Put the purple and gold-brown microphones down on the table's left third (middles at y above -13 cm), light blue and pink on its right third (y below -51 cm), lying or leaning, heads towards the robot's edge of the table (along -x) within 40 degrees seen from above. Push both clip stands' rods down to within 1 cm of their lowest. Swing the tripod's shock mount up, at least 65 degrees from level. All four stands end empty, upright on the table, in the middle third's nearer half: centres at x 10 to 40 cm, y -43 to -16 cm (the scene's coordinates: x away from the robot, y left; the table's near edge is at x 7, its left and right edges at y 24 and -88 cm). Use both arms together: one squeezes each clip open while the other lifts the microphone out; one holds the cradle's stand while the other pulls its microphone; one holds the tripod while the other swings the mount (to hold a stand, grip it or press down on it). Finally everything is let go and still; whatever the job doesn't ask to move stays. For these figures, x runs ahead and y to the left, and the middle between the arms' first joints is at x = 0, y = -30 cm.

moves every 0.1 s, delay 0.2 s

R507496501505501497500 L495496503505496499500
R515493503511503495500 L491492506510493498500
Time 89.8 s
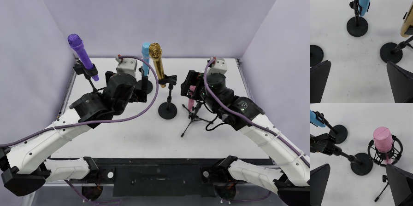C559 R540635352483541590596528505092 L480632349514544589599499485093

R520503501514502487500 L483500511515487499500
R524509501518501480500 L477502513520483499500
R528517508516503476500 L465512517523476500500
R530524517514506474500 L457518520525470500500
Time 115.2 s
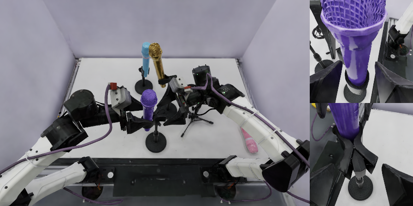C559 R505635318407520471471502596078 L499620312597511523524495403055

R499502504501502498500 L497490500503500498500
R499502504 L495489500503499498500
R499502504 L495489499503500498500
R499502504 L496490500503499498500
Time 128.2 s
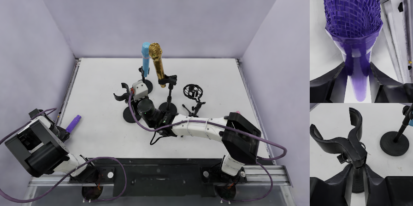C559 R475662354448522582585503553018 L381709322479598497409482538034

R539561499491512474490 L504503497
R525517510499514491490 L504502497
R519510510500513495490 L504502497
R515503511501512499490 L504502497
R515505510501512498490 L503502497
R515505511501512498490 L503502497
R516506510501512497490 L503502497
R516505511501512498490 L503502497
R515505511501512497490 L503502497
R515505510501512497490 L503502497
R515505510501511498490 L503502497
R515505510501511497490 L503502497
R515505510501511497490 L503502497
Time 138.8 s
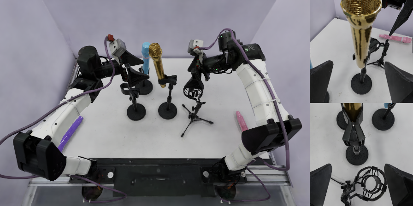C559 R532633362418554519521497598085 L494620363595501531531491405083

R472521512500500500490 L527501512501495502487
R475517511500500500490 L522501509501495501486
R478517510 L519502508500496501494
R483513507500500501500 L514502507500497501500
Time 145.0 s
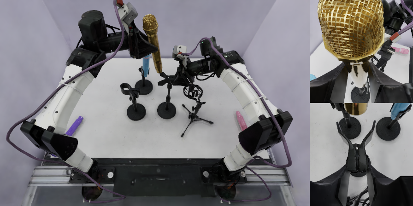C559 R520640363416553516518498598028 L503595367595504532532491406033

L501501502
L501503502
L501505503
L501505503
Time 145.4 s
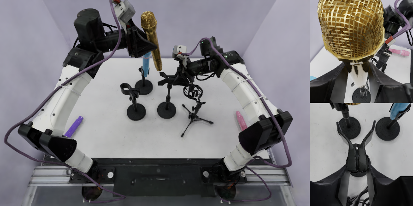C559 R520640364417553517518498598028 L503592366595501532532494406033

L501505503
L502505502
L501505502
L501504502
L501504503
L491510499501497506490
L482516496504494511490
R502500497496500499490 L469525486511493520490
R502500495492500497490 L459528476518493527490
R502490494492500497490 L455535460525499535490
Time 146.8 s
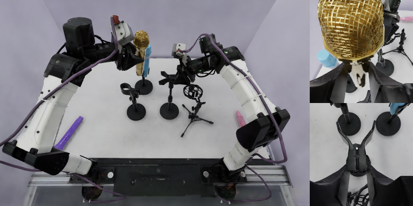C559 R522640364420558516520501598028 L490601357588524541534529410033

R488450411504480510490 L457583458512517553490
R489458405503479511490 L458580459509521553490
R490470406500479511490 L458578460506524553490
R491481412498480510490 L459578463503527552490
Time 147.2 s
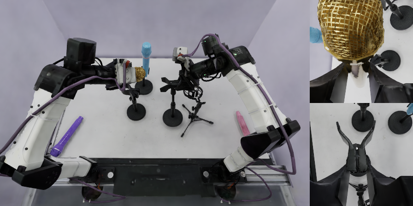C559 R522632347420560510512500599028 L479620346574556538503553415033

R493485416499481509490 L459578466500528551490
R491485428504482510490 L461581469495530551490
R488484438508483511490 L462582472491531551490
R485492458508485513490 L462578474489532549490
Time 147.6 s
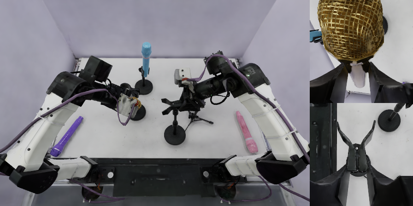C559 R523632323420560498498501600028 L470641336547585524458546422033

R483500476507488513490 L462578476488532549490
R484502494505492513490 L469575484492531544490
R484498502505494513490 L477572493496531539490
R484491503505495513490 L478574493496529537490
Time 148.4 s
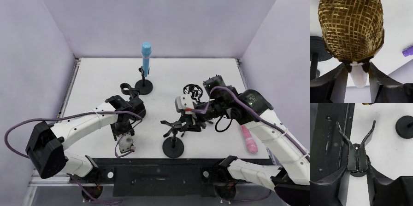C559 R522640309419557491486496599028 L457688327477597503409479463033

R495517505500499500490 L487550491498501505490
R499527505497500496490 L488537491497499503490
R503537504495501493490 L486528489497499504490
R505547502494502490490 L487512489496499504490
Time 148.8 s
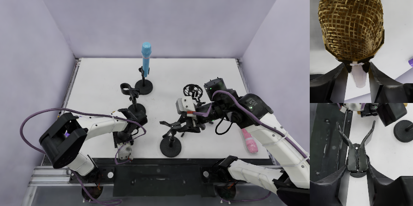C559 R521641308416554492486494599028 L454705325467594502410469471033

R508555500493502488490 L486501488496499505490
R507554497492501490490 L486500488496499505490
R505551496492500492490 L487500487496499505490
R505551495492500492490 L487500487496499505490
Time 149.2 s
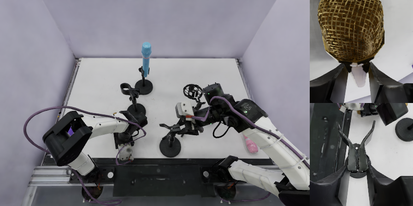C559 R521648308416554492486494599028 L454709325467594503409470471033

R506551494492500492490 L486500488496499505490
R507548493492500492490 L486500488496499505490
R508546492491500491490 L486501488496499505490
R519551485484501482490 L487501488496499505490
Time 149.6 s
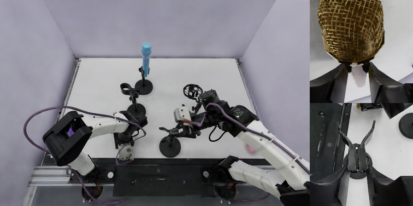C559 R521658309416554492486494599028 L454709325467594503409470471033

R529559479478503474490 L486500488496499505490
R533559476477503472490 L487500489496499504490
R535561473476503471490 L491500490496499503490
R529550475480502476490 L496500494
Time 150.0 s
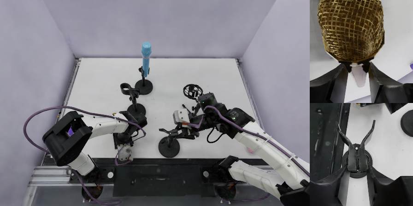C559 R521662310417555492487494599029 L453709324465594502410467471033

R500500500500500500490 L500500500500500500490
R500500500500500500490 L500500500500500500490
hold
R501502500
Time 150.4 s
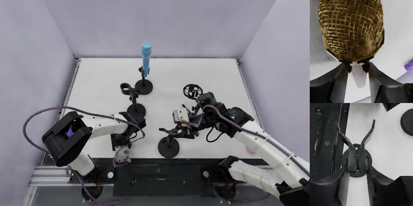C559 R521662310417555492487495599028 L450708322462592500411463472033

R500502500
R500502500 L502500502
R500502499 L502500502
R500502500499500499533 L502500502501500499516
R500502500499500499533 L502500502501500499516
R501502500499500499531 L502500502501500499515
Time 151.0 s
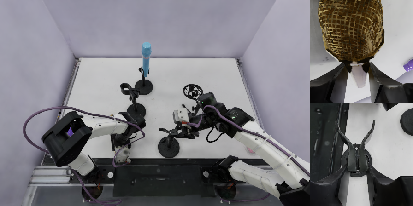C559 R521662310417555493488495599029 L450708322461592500412463472033

L502500502
R499500497 L502500502
R499499497 L502500502
R499498497 L502500501
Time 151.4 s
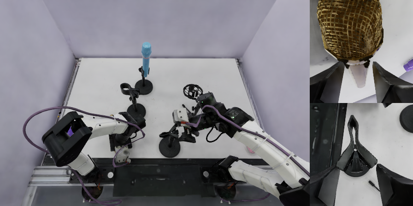C559 R522663311418557494489494599061 L450708322461592500412463472048

R507491493498497502500 L503487497499500500506
R514485487498495503500 L503475493498499500506
R523479488496495503515 L505456490498498500520
R528473491495495503515 L508441490497498500516
R529466498497497504516 L515431486500493495515
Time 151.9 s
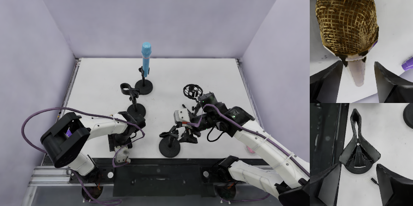C559 R525663310419558492488497599062 L450706321462592499412463471055

R529464502498499505506 L517427482502488492505
R522457524505510502508 L526429474507481483507
R516449544512520499505 L533432470510474476500
R498437554517527501508 L550439473514469466505
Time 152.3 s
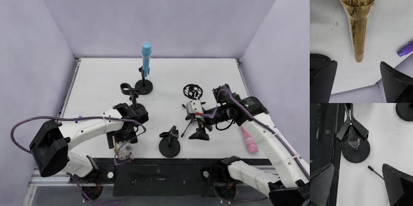C559 R534655314418557496493497600080 L457686320471596502410474465072

R487431560518532502505 L565444479516466458500
R480429563518537507506 L573454486518464460505
R478426566519541511500 L577462492519462464500
R480428567519544515500 L582466491516460463505
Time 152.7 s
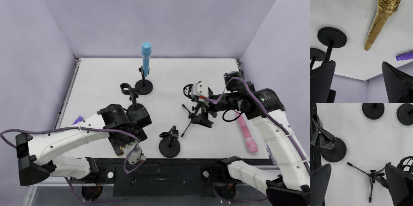C559 R535638327420557521513482597089 L472667313501599514417509445078

R481427566519545517500 L585468491514459461500
R483433558518540518500 L588470489512458458505
R486437550518535518500 L590470489510458455500
R492449535515526516500 L593474494509457453505
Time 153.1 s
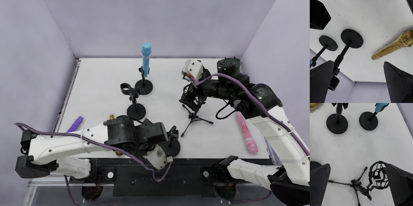C559 R527623342430547553544470585091 L493659306523592531443538427083

R495456524512519514500 L594479497507456452500
R502467512509512510500 L594486504506456452505
R506477503506506506500 L593489508506456451500
R506481501505504505500 L588495522505454450500
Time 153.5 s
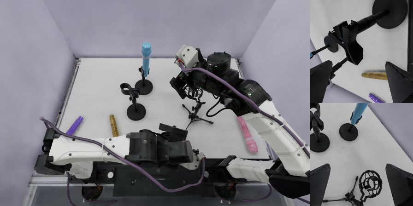C559 R523616351440537571562467571091 L516655301538579548486556419088

R504481500505503505500 L582498534505452449500
R504481500505503505500 L574504541504452448500
R504481499505503505500 L568508544503453448500
R504481500505503505500 L554515549503453448500
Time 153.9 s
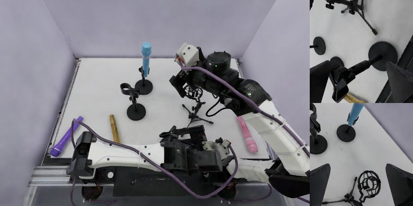C559 R524616352441537572564467569091 L539660304540563567537555425091

R504481500505503505500 L545519550503453449500
R503482500505502505500 L523532551504454454500
R502484500504502505500 L506542552504455459500
R500487501503501504500 L495540554505462466500
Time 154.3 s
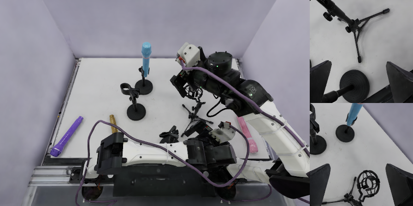C559 R525615352442535573565466568091 L553670316530549582580533450091

R499492502502500503500 L492537556505468472500
R498495502 L497529545503480481500
R498499501 L504522533500490488500
L507503516502496492500
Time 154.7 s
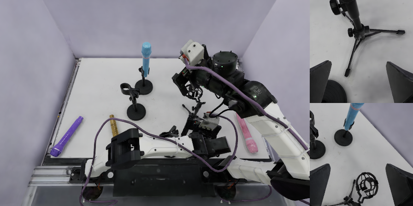C559 R525611351442531575567466566091 L551683329512545589598511481091

R499502500 L509489503504498493500
L508489499504499495500
R499502500 L507490500504498495500
R498502499 L506490502504498495500
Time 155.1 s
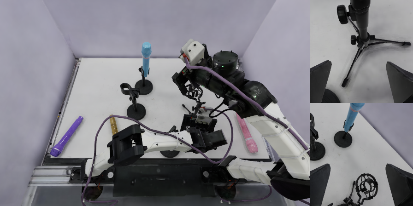C559 R525610352441530575567467566091 L550686334510545589599505487091

R498502499 L506490502504498495500
L506490502504498496500
L506490502504498496500
L506490502504498496500
L505491502504499496500
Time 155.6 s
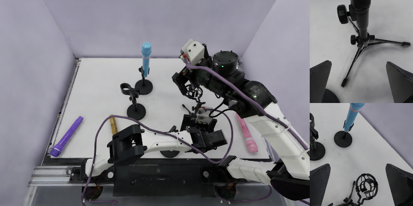C559 R525610352441530575567467566091 L550686334510545589599505487091

L504494502503499498500
L502498502
hold
hold
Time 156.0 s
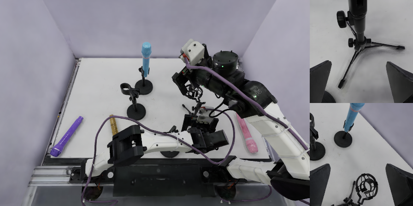C559 R525610352441530575567467566091 L552683335510542590599502488091

L500502500
L500503500
L500503500
L500503500
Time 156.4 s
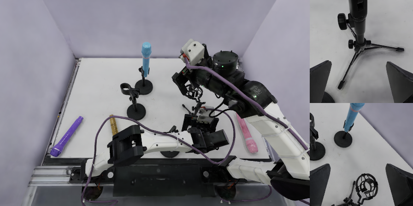C559 R525611352441530575567467566091 L552683335510541591599501489091

L500502500
L500502500
L500502500
L500502500
L503514508498501501490
L505526517497502501490
L508526525497502500472
L509522531497502499479
L507515533498501498468
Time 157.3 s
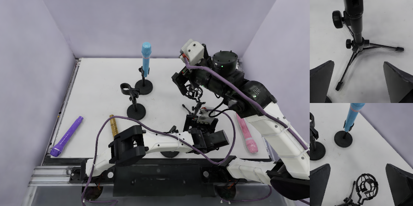C559 R525611352441530575567467566091 L553686336511541591599502488079

L509508531498501496482
L510504526498502496480
L510503521498502496492
L506504516499502498495
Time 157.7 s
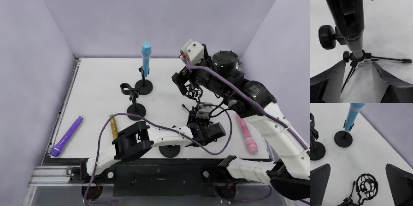C559 R525611352441530575567467566091 L554691345509541591599502489044

L503504512
L499501504499502500500
L496498498499501501500
L495498497
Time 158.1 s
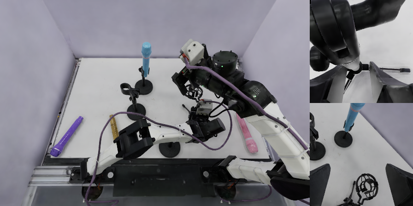C559 R525611352441530575567467566091 L555692349510541591599500489038

L495499497
L494499498
L494499499
L494499499
L494499499
L494498499
L497496498
L499494499
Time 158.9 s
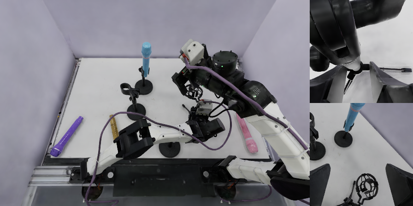C559 R525611352441530575567467566091 L555693349509541591599501489038

L500494499
L501494499
L501494500
L502494500
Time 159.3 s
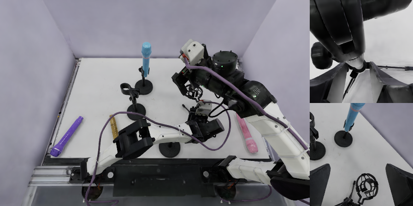C559 R525611352441530575567467566091 L554693349509542590599503489038

L502496500
L502499501
hold
hold
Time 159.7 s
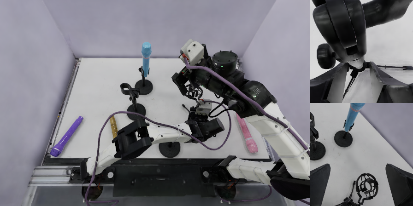C559 R525611352441530575567467566091 L554692348510542590599502488038

R502513502493500502500
R503526504486500504500
R510538512477502510500 L501500501500500500462
R516548518469504515500 L501500501500500500462
R522547527467506522500 L501500501500500500475
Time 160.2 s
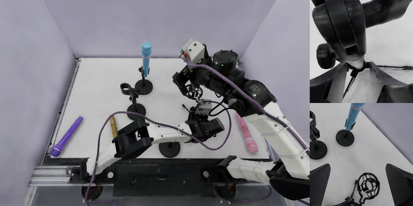C559 R526613353441533574568471567091 L554692348510542590599502488032

R524541531467506529500 L500500501500500500488
R527540531467506532500 L500500501500500500488
R528538531467505535500 L500500501500500500488
R529540528467504536500
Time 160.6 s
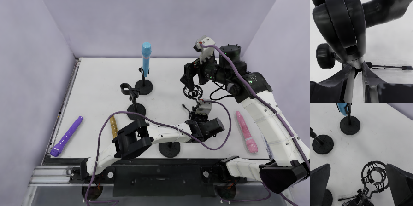C559 R537627363443545569578504562091 L554692348510542590599501488013

R530542525467503537500
R529544523467502538500 L498485500
R529544522468502539500 L496470500500500501490
R523541518468502541500 L501456495498501497490
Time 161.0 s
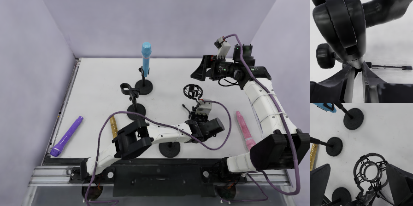C559 R551643375436548560577547543091 L554692348510542590599501488013

R519538514468502541500 L505442491497502493490
R507528505468501541500 L509437480497503479490
R499520499468500540500 L511436470497504468490
R477511495472496534500 L493434481503502471490
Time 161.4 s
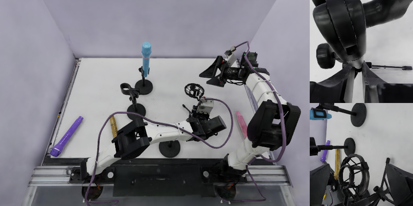C559 R562660383425542551556582515091 L554687347511546588599502486013

R461507494475493528500 L479433496509500477490
R461507498484495517500 L473437514511502485490
R467508501490498507500 L470443524510506491490
R485497499496500504500 L464457537508510496490
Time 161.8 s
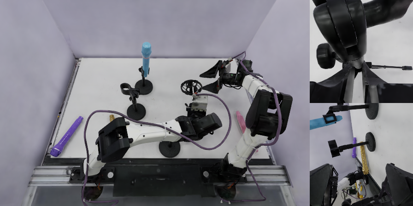C559 R559667384415532542530595489091 L550672342522544587597484483013

R499487499500501503500 L460470543505514499490
R503488498 L461492544504517501490
R502489496 L466507541503520502490
R500490496 L480534538505525505490
